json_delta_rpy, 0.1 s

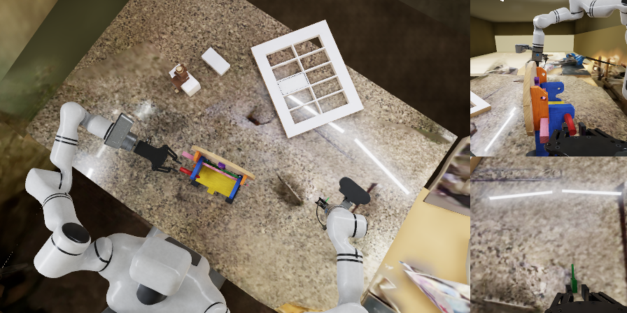R 404 -351 32, 13 -3 -99, -19 -98 0, 19. L 280 145 138, 3 -95 -30, -100 -3 0, 23. Camera 292 -54 1163, 10 5 -99, 48 -88 1

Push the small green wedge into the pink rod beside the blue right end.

{"right": {"position": {"x": -0.1, "y": 0.4, "z": -2.7}}}
